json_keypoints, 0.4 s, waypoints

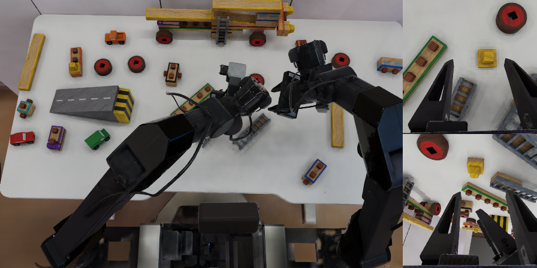R 375 -156 124, 24 37 -90, -96 20 -18, 48. L 395 -50 111, 68 -11 -73, -16 -99 0, 54. Camera -1 33 954, 32 0 -95, 0 -100 0
{"right": {"points": [345.6, -199.9, 232.1, 407.2, -162.3, 130.5, 342.0, -148.9, 118.4]}, "left": {"points": [313.6, -37.5, 198.8, 389.1, -86.5, 111.3, 400.8, -13.9, 111.6]}}

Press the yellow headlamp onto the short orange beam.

{"right": {"points": [318.7, -237.7, 262.0, 389.2, -203.9, 165.0, 325.8, -189.4, 147.3]}, "left": {"points": [334.2, -58.2, 174.4, 406.4, -109.2, 85.2, 420.3, -36.3, 85.6]}}
